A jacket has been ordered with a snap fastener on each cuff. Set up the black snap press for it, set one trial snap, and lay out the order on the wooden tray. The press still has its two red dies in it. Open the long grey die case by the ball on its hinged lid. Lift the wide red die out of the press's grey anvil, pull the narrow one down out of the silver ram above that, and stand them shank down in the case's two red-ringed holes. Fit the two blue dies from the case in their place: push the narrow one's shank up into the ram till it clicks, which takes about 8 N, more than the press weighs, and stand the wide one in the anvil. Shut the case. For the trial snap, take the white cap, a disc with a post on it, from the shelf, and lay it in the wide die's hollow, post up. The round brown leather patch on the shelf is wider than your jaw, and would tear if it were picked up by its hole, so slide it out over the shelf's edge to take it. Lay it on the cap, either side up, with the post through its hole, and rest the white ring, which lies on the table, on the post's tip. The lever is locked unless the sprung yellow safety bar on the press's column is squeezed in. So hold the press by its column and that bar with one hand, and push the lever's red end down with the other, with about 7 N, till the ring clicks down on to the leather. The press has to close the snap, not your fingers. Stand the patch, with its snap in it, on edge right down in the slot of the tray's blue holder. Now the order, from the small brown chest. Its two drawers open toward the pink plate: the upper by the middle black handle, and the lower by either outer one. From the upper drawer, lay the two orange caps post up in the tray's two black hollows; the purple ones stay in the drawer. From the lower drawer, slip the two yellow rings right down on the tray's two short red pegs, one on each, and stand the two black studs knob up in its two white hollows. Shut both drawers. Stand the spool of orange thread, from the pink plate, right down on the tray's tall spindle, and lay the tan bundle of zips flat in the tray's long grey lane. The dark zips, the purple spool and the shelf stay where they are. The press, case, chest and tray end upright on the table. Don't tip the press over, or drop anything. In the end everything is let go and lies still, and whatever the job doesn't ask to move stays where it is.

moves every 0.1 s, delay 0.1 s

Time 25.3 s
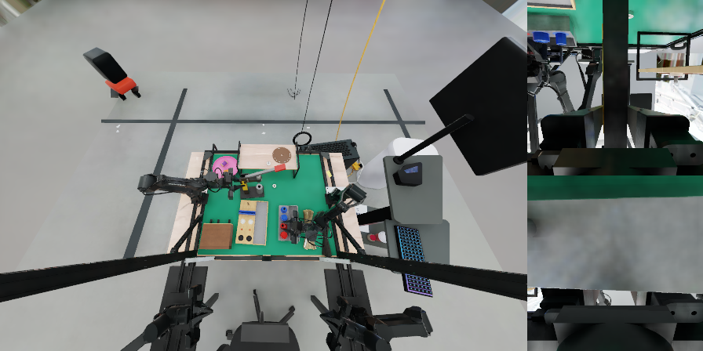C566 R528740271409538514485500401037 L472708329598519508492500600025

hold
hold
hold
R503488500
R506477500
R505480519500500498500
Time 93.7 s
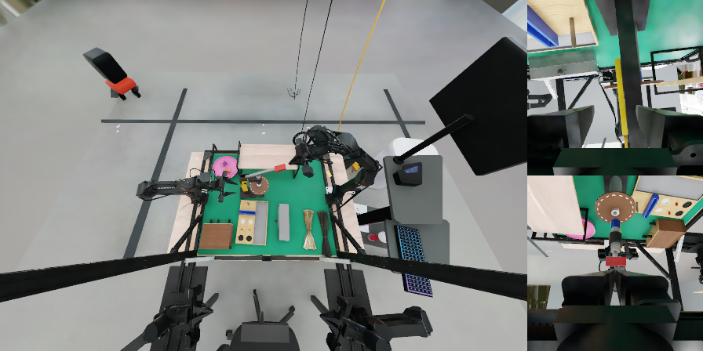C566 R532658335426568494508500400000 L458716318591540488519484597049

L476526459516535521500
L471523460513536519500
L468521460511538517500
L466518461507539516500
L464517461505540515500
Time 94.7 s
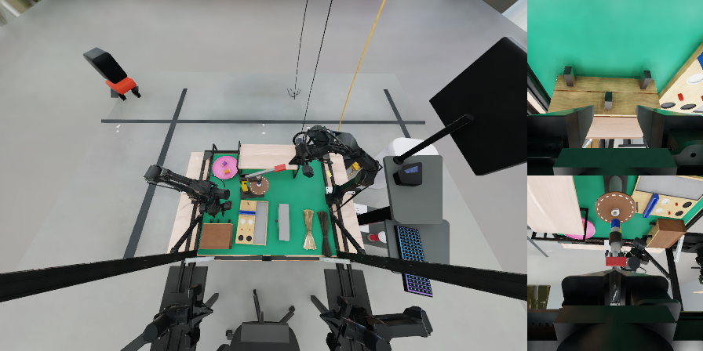C566 R532658335426568494508500400000 L429736284505578438600498505049

L496503496499505501500
hold
hold
hold
hold
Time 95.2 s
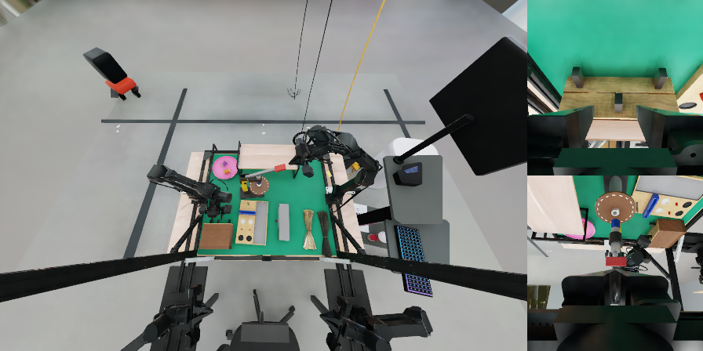C566 R532658335426568494508500400000 L427737282497577437600501497049

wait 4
L501503498509500500482
L502507497518500499482
L502511496528499499488
L501513496533499500500
L501511495529500499500
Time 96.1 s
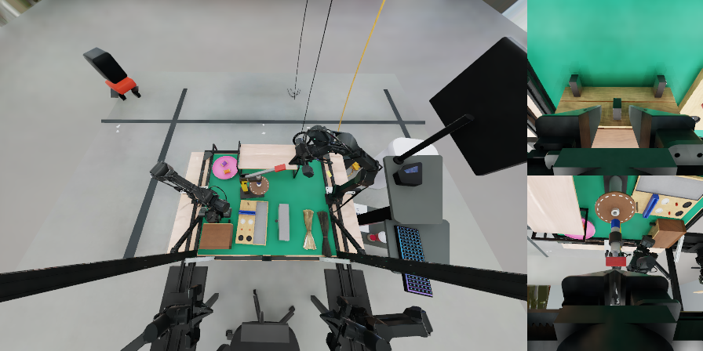C566 R532658335427568494508500400000 L427741280498594466600501498032

L501510496522500499500
L501506497511501499500
L501502499503500500500
hold
hold
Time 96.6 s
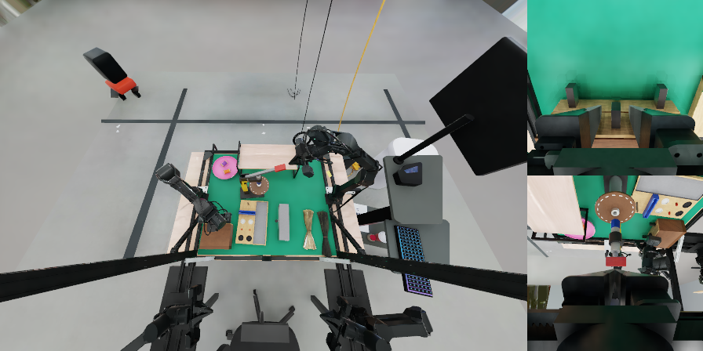C566 R532658335427568494508500400000 L428743279499599484600500498032

hold
hold
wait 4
L500500500500500500468
L500500500500500500468
L500500500500500500480
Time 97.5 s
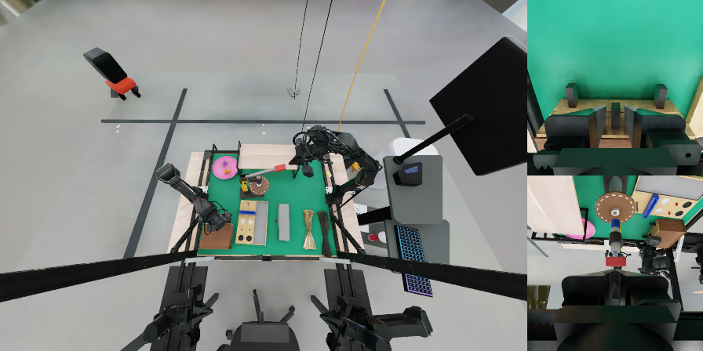C566 R532658335427568494508500400000 L428743279499599484600500498010

L499500500500500500490
L499500500500500500490
L500500500500500500490
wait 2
L500499511
L500499523
L500500533
L500500538
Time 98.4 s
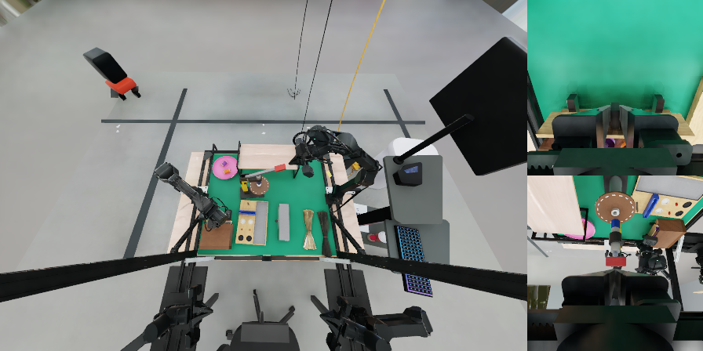C566 R532658335427568494508500400000 L428743287500599485600500498010

L500500538
L500499535
L500499526
L499500520
L500500510
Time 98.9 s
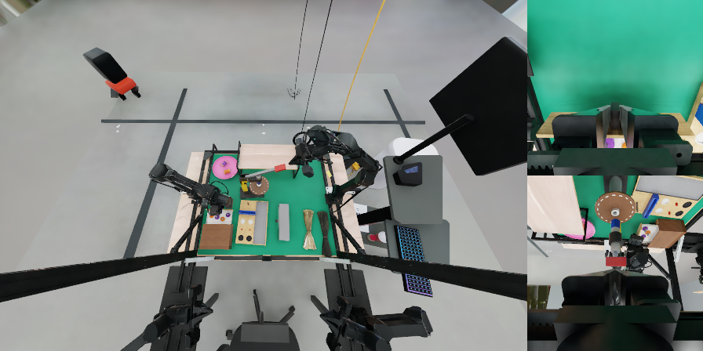C566 R532658335427568494508500400000 L428743303500599485600500498010

L500500503
hold
hold
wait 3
L500500500500500501517
L500500500500500501517
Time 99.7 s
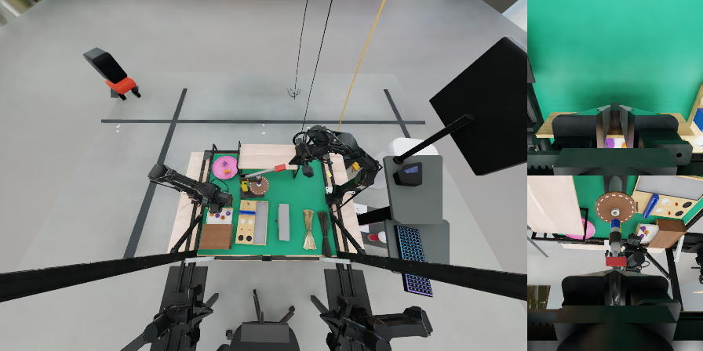C566 R532658335427568494508500400000 L428743303499599485600501498012

L500499500500500500514
hold
hold
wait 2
L499489502497500500500
L499477504495499500500
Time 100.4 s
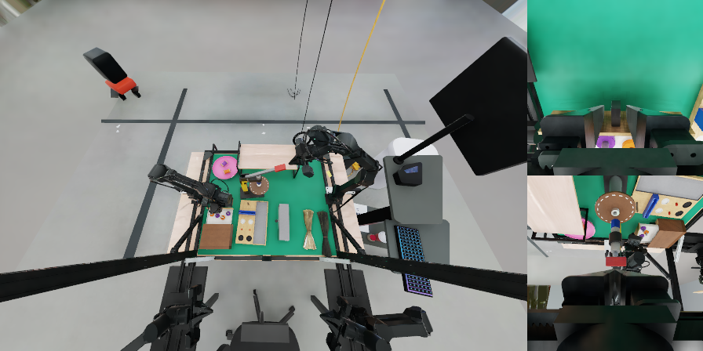C566 R532658335427568494508500400000 L428742303499599484600501498025

L501466493483498499500
L503461482473498498500
L512482466473499499500
L518506457479501500500
L514517462486501501500
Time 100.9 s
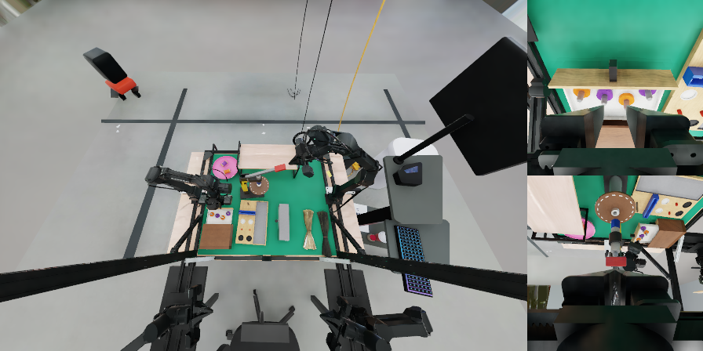C566 R532658335427568494508500400000 L432732293499587450600500499025

L508514473491501501500
L502508487497501501500
L499503497
hold
hold
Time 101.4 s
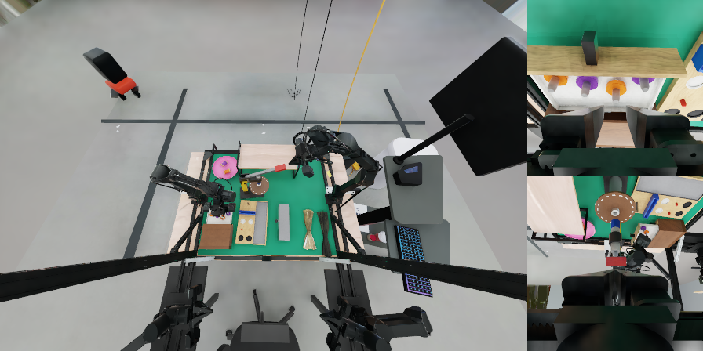C566 R532658335427568494508500400000 L433736286497583444600502498025

hold
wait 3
L500506499
L500513498
L500516498
L500514499
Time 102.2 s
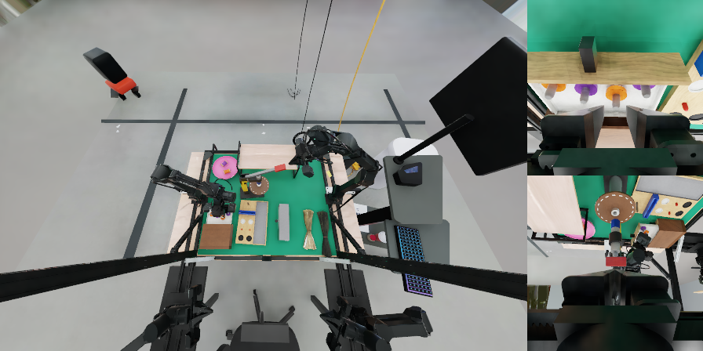C566 R532658335427568494508500400000 L433740285498583444600501498026

L499508500
L500503500
hold
hold
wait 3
L499500500500500500474
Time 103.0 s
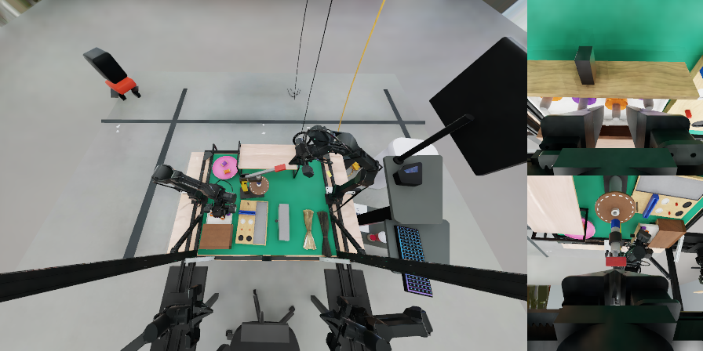C566 R532658335427568494508500400000 L433742285498583444600501498026

L500500500499500499474
L500500500500500500485
L500500500500500500491
L500500500500500500491
L500500500500500500491
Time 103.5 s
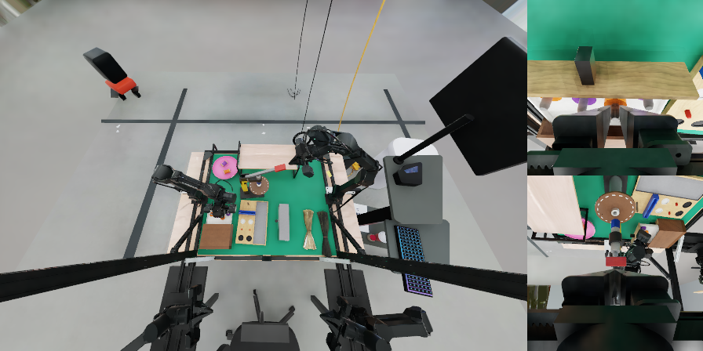C566 R532658335427568494508500400000 L433742285498583444600501498010

L500494500
L500487500
L520483498497499499491
L540482497494497498491
L558488489491497497491
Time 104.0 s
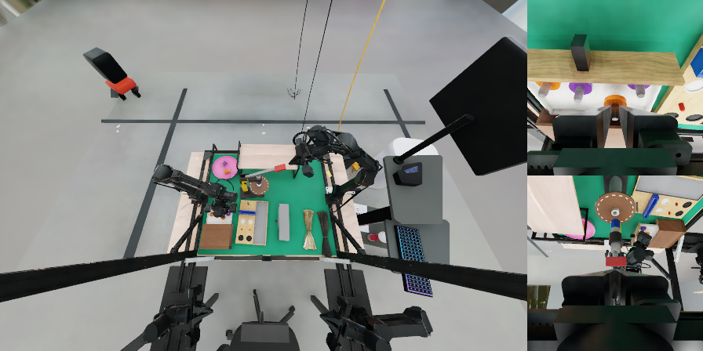C566 R532658335427568494508500400000 L441736285500581441600500500010

L563496481489498497491
L561503468488499498491
L556506459488500499491
L546510449487502500491
L538512445487503501491
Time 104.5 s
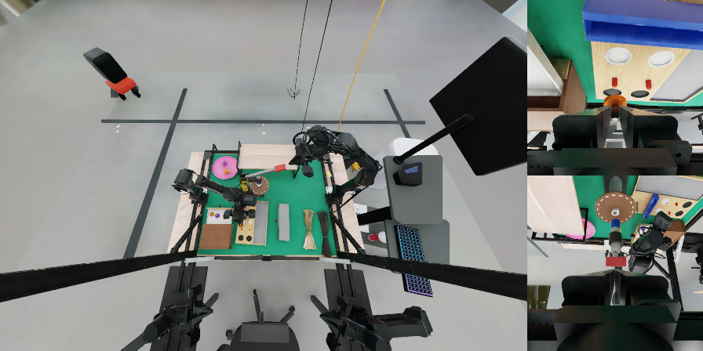C566 R532658335427568494508500400000 L469739268502567426600499501010

L525512455490503501491
L516509465493503501491
L508505483496502501491
L503501495
hold
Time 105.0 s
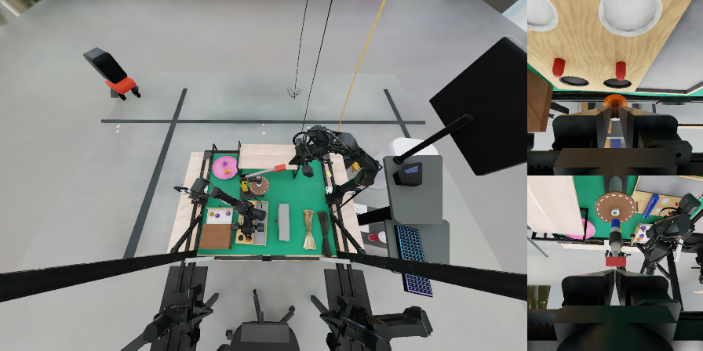C566 R532658335427568494508500400000 L476743253497559419600501497010

hold
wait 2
L500501500510500499491
L501502501521499499491
L501503502525500498491
L500505503524500499491
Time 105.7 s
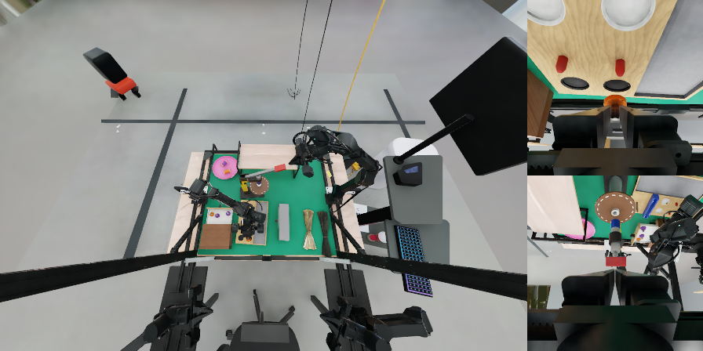C566 R532658335427568494508500400000 L475744253498575434600501498010

L501509501514500499491
L501515500505500500491
L500511500
L500503500
hold
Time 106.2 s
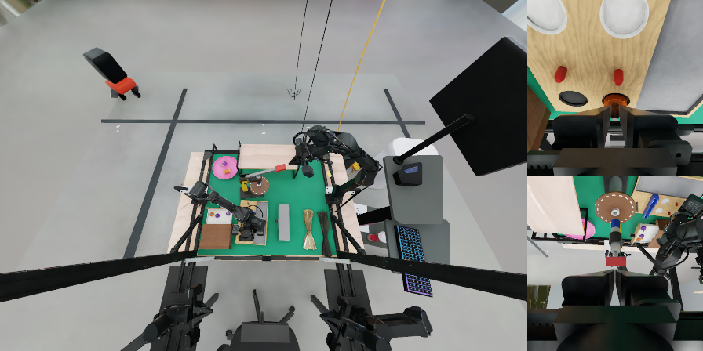C566 R532658335427568494508500400000 L476748254499583444600500497010

hold
L500500500500500500518
L500500500500500500518
L500500500500500500515
hold
hold
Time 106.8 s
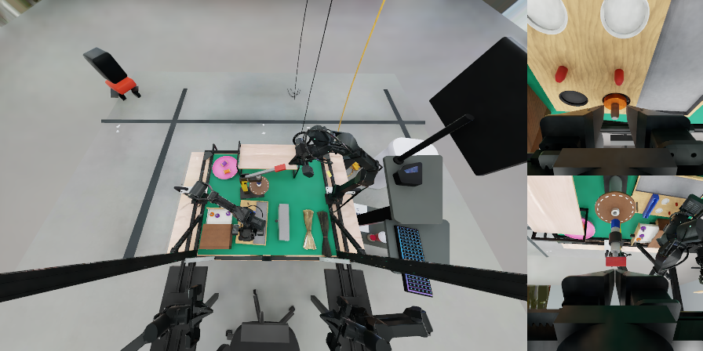C566 R532658335427568494508500400000 L476748254499583444600500497026

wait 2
L496488503
L491476506501500500500
L471472513505500501500
L453474518508499501500
L443479523509500501500
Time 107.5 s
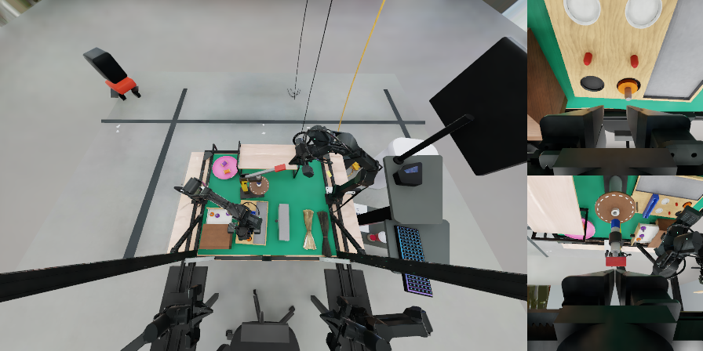C566 R532658335427568494508500400000 L465737258498586449600500497026

L442483527509500501500
L442488531509500501500
L442493532509499501500
L443499535510499501500
L445503537510500500500
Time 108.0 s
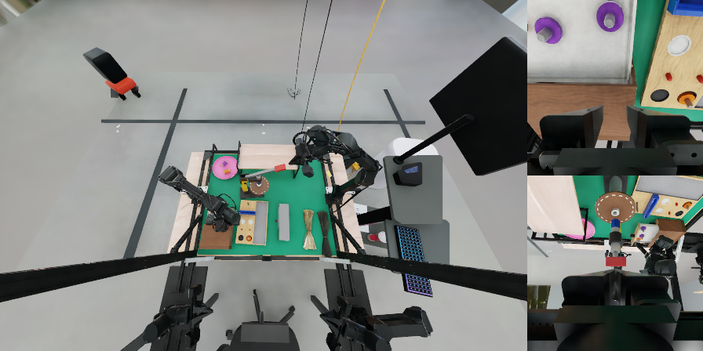C566 R532658335427568494508500400000 L437731274498593462600501498026

L448509538509500500500
L451513538509500499500
L462513530507500499500
L473512523506500500500
L488507512
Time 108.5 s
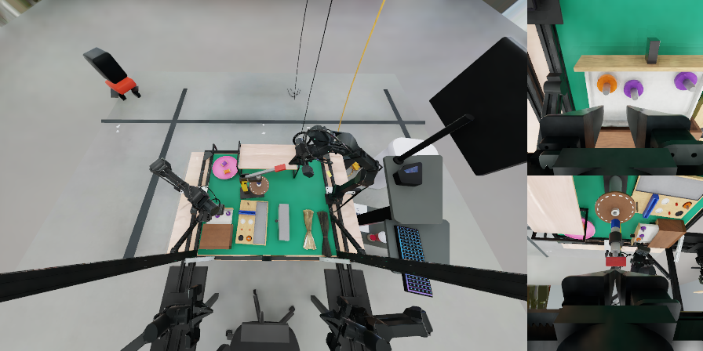C566 R532658335427568494508500400000 L416735290499597475600500497026

L496503504
hold
hold
hold
hold
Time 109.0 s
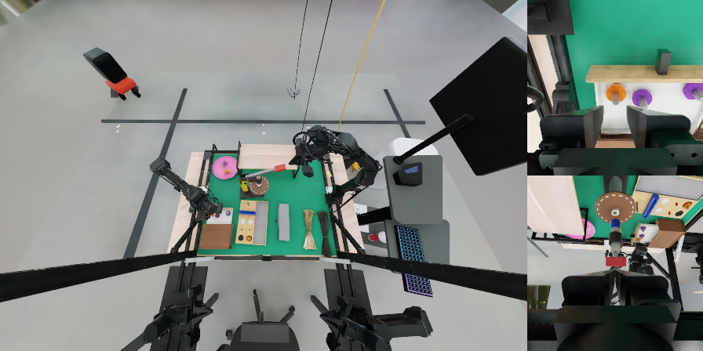C566 R532658335427568494508500400000 L415736291499597476600500497026

L500506500
L500513499
L500515499
L500514499
L500509499
L500503500
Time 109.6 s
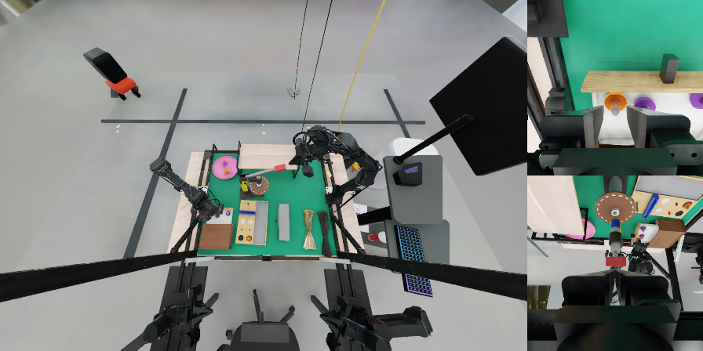C566 R532658335427568494508500400000 L415742290499597476600500498026

hold
hold
hold
hold
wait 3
L500500500500500499473
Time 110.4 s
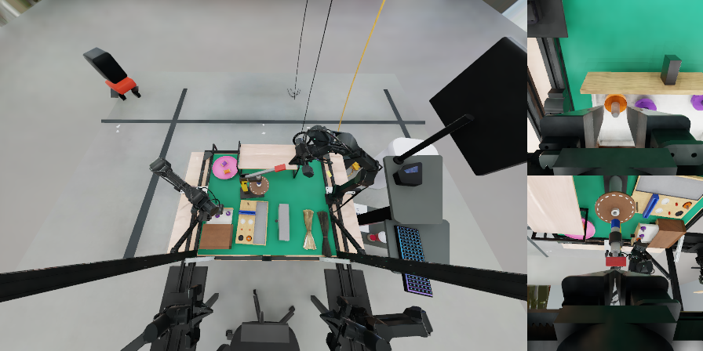C566 R532658335427568494508500400000 L415742290499597476600500498026

L500500500500500499473
L500500500500500500484
L500500500500500500490
L500501500500500500491
L500501500500500500490
